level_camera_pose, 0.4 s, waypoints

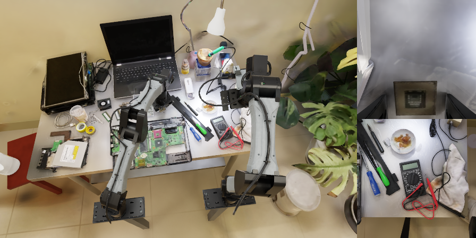R 199 655 462, -5 89 46, 99 -1 13, 98. L -113 959 640, -7 99 10, 85 0 53, 52. Camera 972, -2 86 51, 100 2 0
R550664365495589546599499513098 L472740410493599510585500553052

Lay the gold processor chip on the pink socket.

L472741409492599509585502553046
